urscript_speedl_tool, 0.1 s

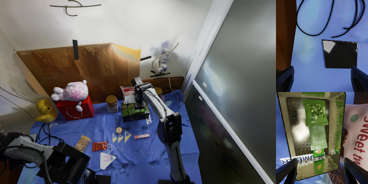R 17 715 536, -15 95 28, -17 -30 94, 71. L -491 701 174, -25 97 6, 88 20 43, 89. Camera 864, 3 74 67, 100 -3 0

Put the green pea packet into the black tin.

speedl(in_tool([-0.001, -0.001, -0.006, 0.00, 0.00, 0.00]), a=5) # right
rq_move(70) # right
speedl(in_tool([0.000, 0.000, 0.000, 0.00, 0.00, 0.00]), a=5) # left
rq_move(21) # left
